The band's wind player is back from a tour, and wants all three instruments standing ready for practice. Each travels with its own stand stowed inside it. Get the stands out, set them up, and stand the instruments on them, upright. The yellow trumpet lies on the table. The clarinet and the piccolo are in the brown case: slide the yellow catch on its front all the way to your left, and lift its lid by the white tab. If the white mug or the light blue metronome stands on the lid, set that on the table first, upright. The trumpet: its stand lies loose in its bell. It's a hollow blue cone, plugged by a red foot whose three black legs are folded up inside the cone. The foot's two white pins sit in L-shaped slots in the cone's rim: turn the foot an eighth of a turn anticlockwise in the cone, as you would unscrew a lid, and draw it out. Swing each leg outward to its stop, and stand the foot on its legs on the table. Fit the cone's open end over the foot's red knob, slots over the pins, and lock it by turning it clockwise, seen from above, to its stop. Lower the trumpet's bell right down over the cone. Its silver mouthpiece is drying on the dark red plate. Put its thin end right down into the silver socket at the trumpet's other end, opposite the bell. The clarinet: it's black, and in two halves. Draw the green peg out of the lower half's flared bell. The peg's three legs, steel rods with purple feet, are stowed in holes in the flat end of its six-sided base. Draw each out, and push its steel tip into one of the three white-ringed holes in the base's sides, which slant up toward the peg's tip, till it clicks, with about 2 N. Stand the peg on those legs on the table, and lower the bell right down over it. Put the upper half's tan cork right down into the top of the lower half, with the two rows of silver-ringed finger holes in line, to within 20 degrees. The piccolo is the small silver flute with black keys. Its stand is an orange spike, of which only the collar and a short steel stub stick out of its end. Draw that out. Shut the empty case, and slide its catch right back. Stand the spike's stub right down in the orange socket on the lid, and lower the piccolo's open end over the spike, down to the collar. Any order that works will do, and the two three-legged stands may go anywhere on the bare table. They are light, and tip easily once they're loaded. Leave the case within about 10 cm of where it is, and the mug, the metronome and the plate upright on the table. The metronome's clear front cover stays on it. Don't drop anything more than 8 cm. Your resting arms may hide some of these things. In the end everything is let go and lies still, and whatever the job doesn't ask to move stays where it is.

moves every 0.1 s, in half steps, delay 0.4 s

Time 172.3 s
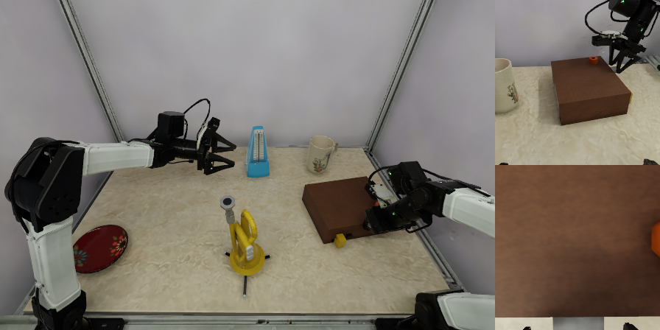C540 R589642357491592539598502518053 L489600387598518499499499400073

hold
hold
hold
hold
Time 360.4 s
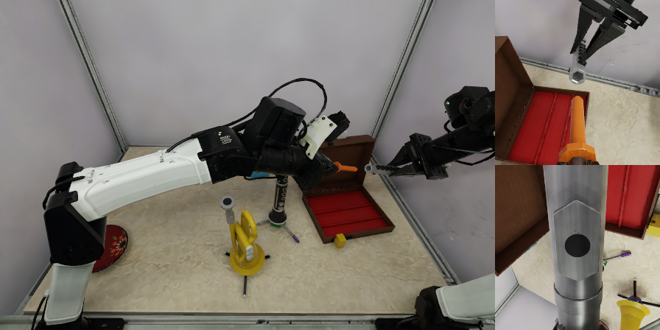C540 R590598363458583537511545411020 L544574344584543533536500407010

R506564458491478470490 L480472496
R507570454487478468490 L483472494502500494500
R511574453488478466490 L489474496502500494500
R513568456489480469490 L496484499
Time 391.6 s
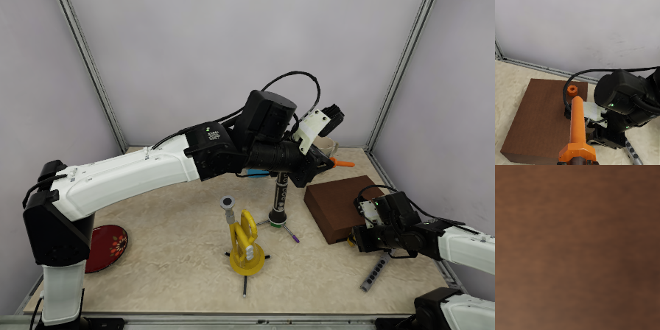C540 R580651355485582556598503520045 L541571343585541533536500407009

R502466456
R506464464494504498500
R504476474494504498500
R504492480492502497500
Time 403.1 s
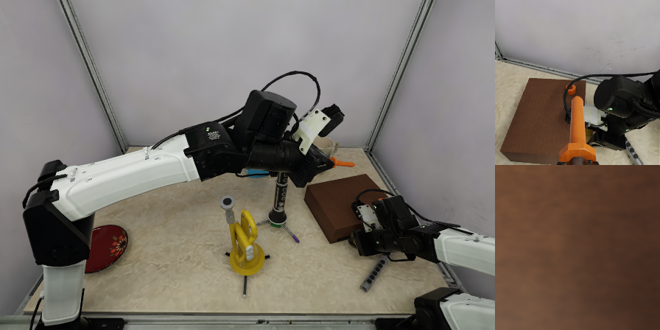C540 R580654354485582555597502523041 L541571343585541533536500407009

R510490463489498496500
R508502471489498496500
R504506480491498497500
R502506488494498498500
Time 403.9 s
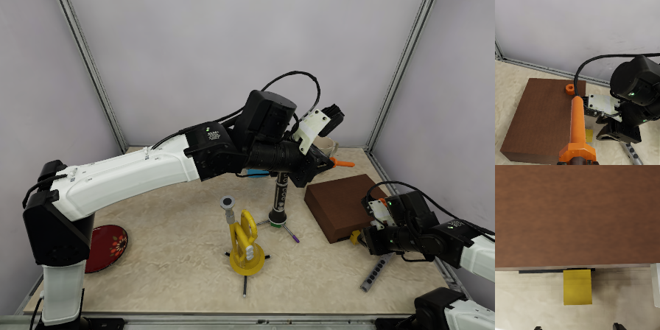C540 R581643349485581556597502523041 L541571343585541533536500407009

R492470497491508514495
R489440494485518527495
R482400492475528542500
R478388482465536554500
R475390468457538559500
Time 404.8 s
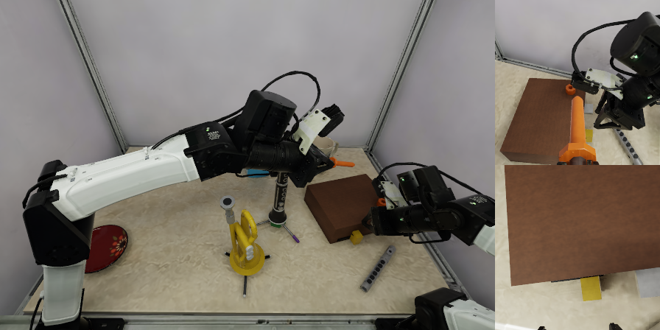C540 R580625352478581555597520511037 L541571343585541533536500407009

R463392454448540569500
R461388458447540571500
R459386459447538571500
R460384461447538571500
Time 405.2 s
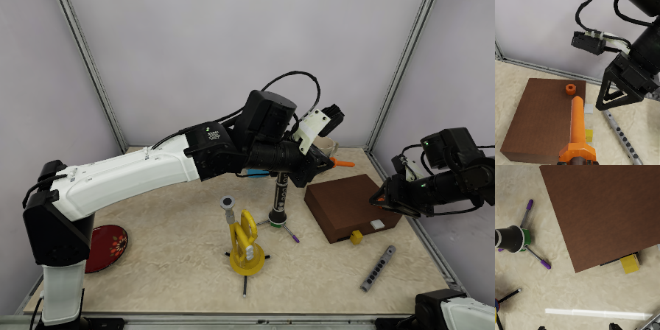C540 R578602350462580547585550484037 L541571343585541533536500407009

R460384463447538571500
R449402468447538565500
R441418474445538558500
R433450486445536545500
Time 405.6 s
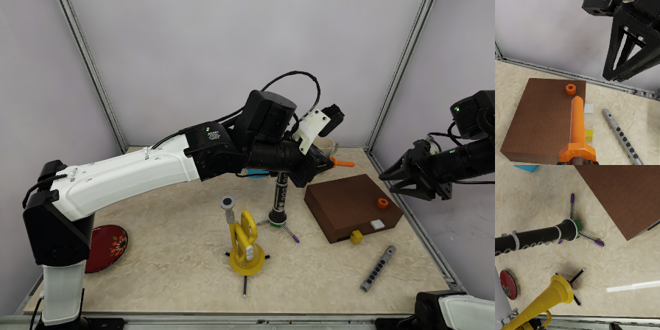C540 R575582347448574544561567459037 L541571343585541533536500407009

R429472497444534534500
R432496513447536520500
R439504530453542509500
R448508537463540504500
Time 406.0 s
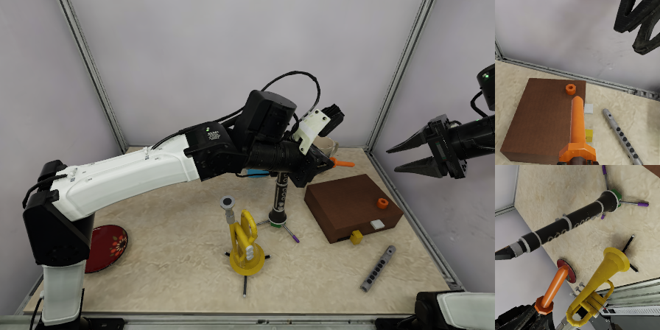C540 R568567344437566541534571438037 L541571343585541533536500407009

R458506539470538503500
R478504533480530502500
R489502526489522503500
R497502520495514503500
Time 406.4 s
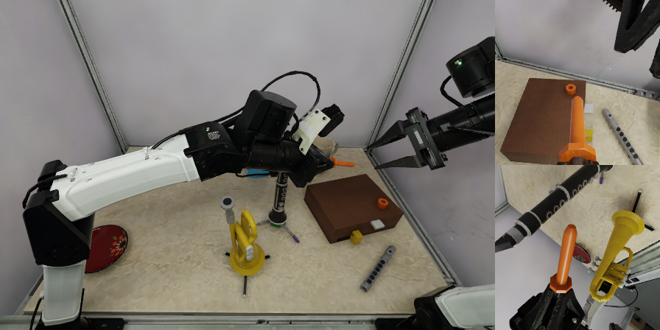C540 R557567343437571531523555420037 L541571343585541533536500407009

R497500514497508501500
R496500513
R494500511
R494504511
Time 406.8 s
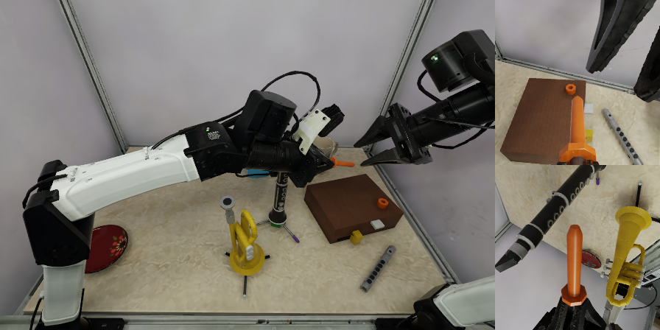C540 R555568345441574532513548413037 L541571343585541533536500407009

R496504507
R496502505
R497504501
R500504500
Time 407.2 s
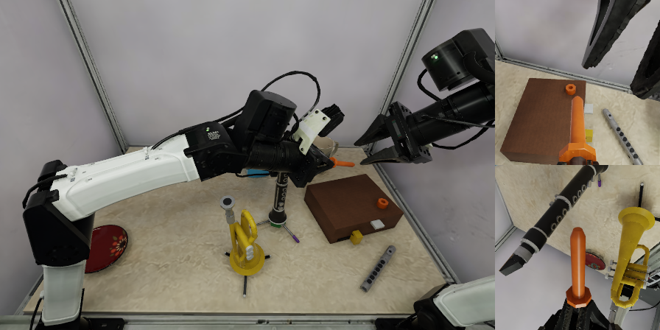C540 R555568346441574533511548413037 L541571343585541533536500407009

hold
hold
hold
hold
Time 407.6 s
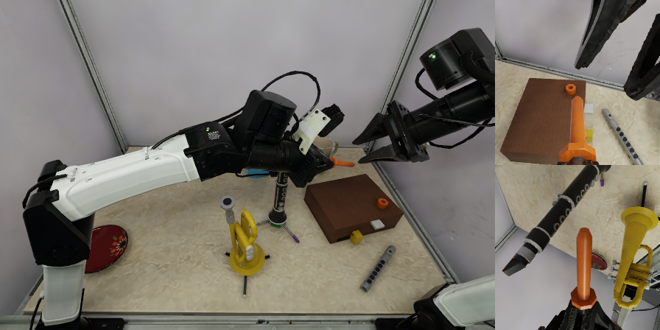C540 R554568347441573534511548413037 L541571343585541533536500407009

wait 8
R488514504
R476524509497498501500
R473524512
R474512515504502506500
R477504518506504506500
R480504516506504506500
R483496513507504504500
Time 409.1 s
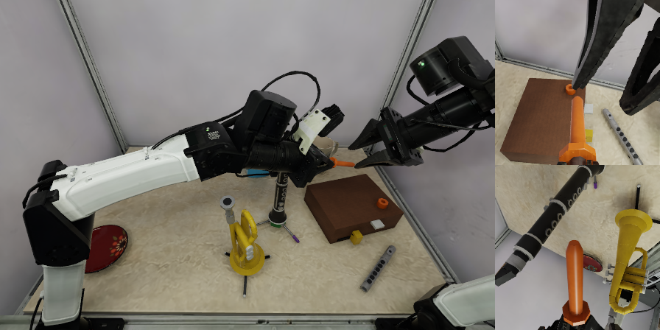C540 R552573347442576529513544411037 L541571343585541533536500407009

R486494510509504505500
R486496510507504504500
R486500510507504504500
R486500510507506504500
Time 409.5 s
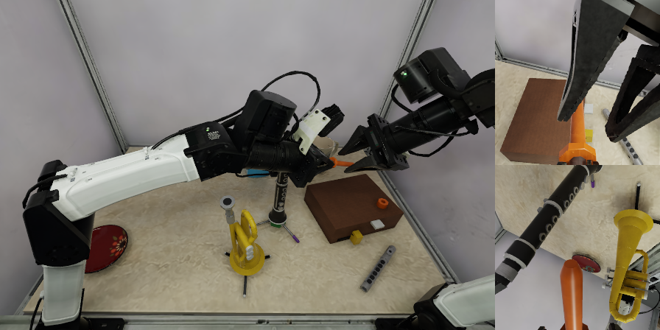C540 R549576348441576529513544411037 L541571343585541533536500407009

R489494509507504504500
R494488506507504504500
R498484506507504504500
R499484504507504504500
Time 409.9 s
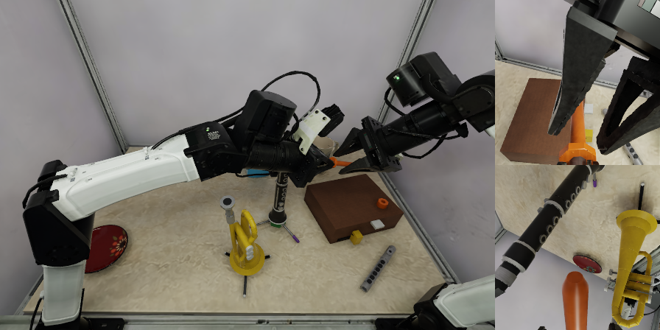C540 R547578349441575529513544411037 L541571343585541533536500407009

R499486502505504504500
R499486502506504502500
R500490500
R500494500
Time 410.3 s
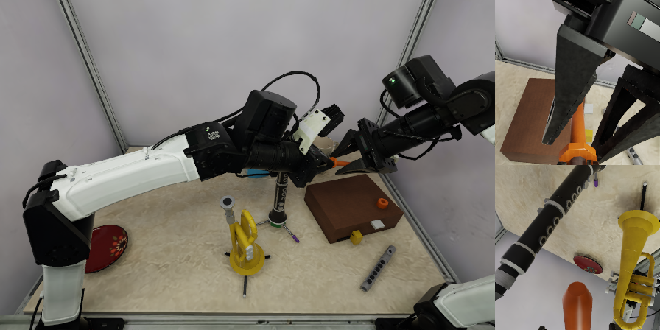C540 R546578350441575530512545411037 L541571343585541533536500407009

R500496500
R500496500
hold
hold
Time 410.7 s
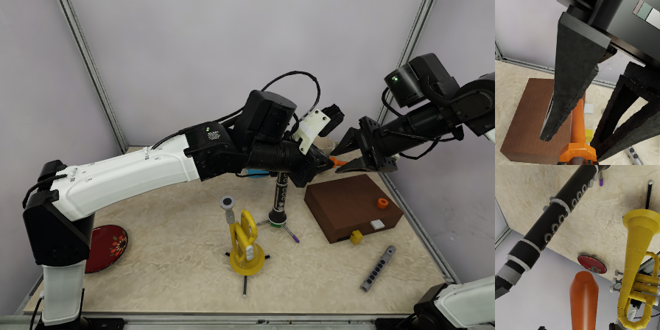C540 R546577350441574532511546412037 L541571343585541533536500407009

hold
R500498500499500502470
R500498500499500502470
R500498500500500500483
R501496503
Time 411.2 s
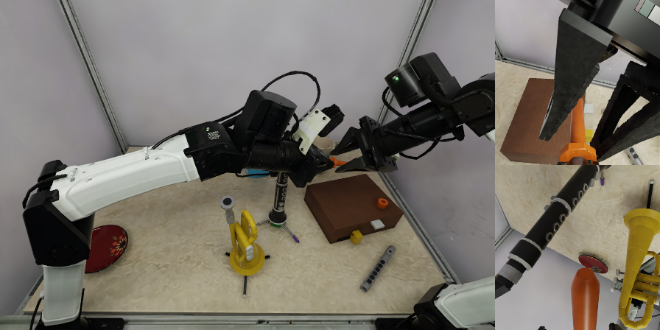C540 R546577350441574532511547412037 L541571343585541533536500407009

R501496503
hold
hold
hold
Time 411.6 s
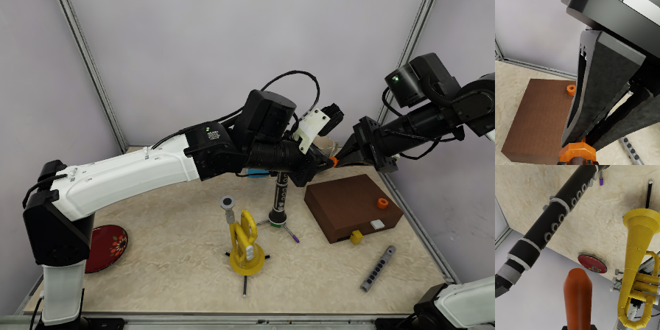C540 R546577350441574532511547412010 L541570344585540533536500407009

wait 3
L500504500
L498506499
L498506499
L498506499
L498506499
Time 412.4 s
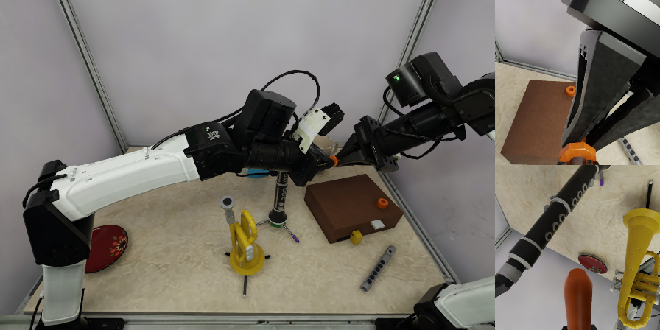C540 R546577350441574532511547412010 L541570344585540533536500407009

L498506499
L498506499
L498506499
L498506499
L498506499
L498506499
L497506501
L498506499
L498504499
L498504499
L500504500
L500504500
L500504500
L500504500
hold
L500504500499500502527
L500504500499500502527
L500500500500500500520
R504506495 L508484503503500492500
R504508493 L509478503504500489500
R504508493 L509478503504500489500
R503508492 L486470497503500491500
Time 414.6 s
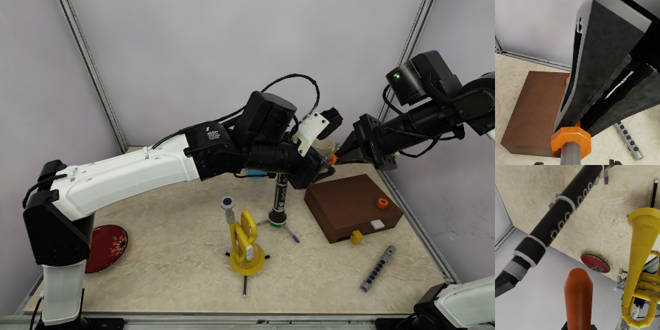C540 R546576351440573533510548413010 L540573343584544533536500407035

R504508493 L463464492503498492500
R504508493 L451474490501500496500
R504508495 L447470489501500496500
R524516504499500497500 L450490504502500501500
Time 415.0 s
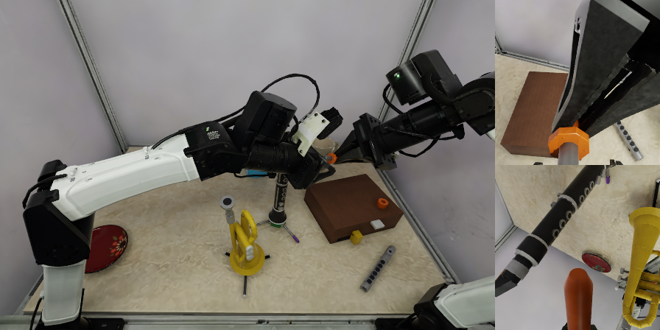C540 R546576351440572534510549413010 L540572343584543533536500407035

R544524515501500496500 L455522521500502506500
R566548530520500477500 L471538537498500506500
R575564534537496460500 L484534543
R576572538553490442500 L495512528
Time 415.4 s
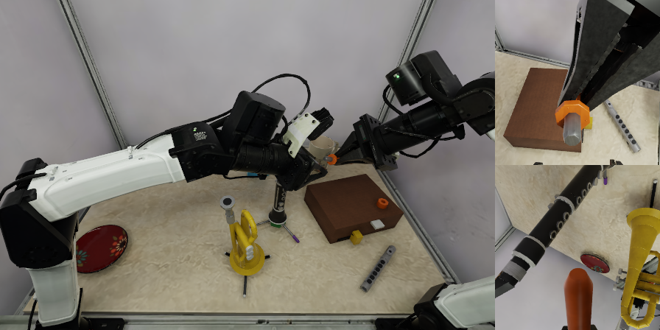C540 R546576350440573533510548413010 L534571341584543533536500407035

R583568555563488430500 L501496509504504495500
R590564572568490423500 L504498501503504497500
R594562580570492418500
R595558582569494413500
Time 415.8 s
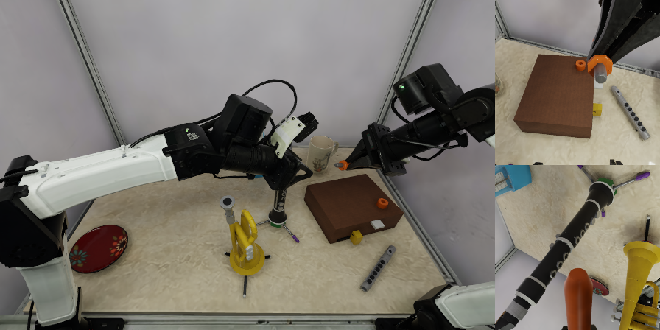C540 R558586354452578540515552416010 L529576347582547534538500408035

R597550583568496411500
R599538582566498408500
R598532579565502408500
R597526575561506405500
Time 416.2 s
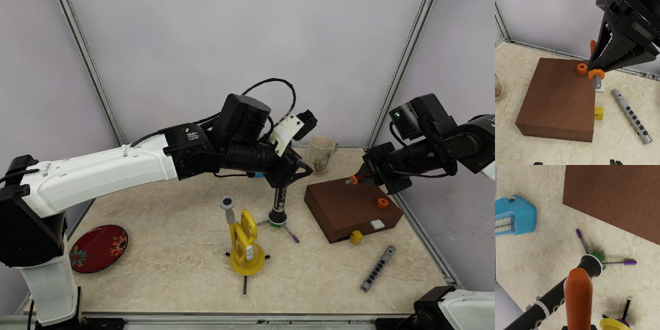C540 R571598361479579558541561432010 L530576347583545534538500407035

R597520570559510404500
R599510565554514402500 L497498503
R599504558551518403500
R600494548544524405500
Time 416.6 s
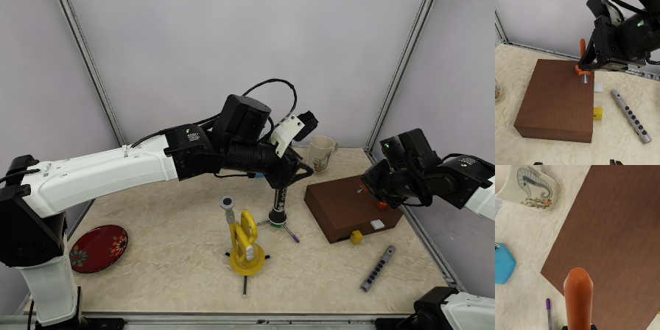C540 R584609368507566575568552448010 L530576347583545533536500407035

R595494538537526407500
R576490525529524425500
R558486515527520446500
R535480509525516468500
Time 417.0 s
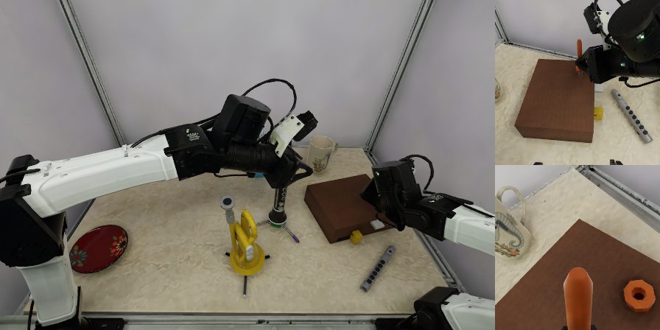C540 R596618375534542584585525453010 L530576347583545533537500407035

R522488505523512482500
R515488501518508491500
R512488496513506494500
R510486495509506497500
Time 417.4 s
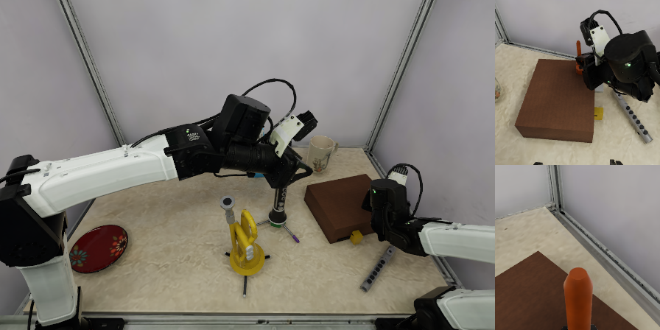C540 R605623378550523583586501448010 L530576347583545533537500407035

R511490493507506498500
R511496493505506497500
R509498492503504497500
R509498492
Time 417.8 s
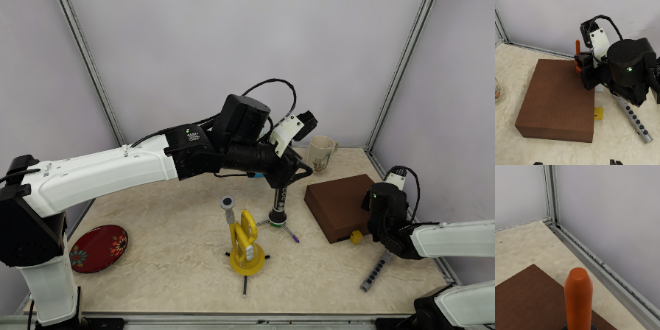C540 R605622379552517584585501447010 L530576347583545533537500407035

R506502496
R505500497
hold
hold
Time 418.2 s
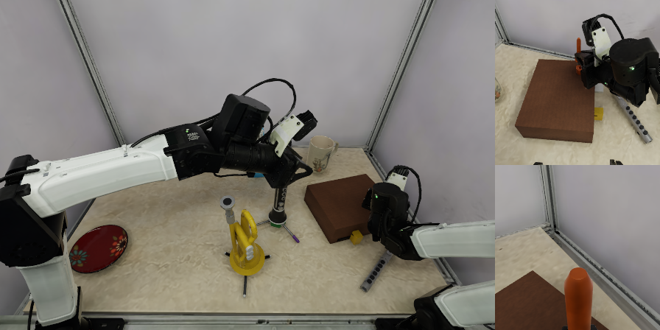C540 R606621378553515584584502446010 L530576347583545533537500407035

hold
hold
hold
R496506499
